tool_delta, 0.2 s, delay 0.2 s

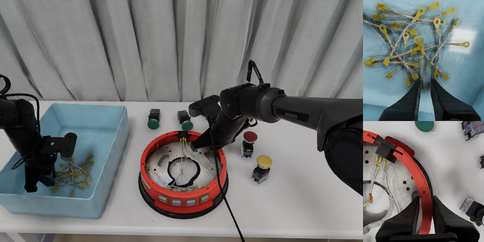R 86 490 456, -12 94 32, 88 -5 47, 18. L -344 536 384, 0 100 -1, 17 -1 -99, 15. Camera 552, 0 66 75, 100 1 0

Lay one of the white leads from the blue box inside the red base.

R494499504500498502495 L500500505499500500485
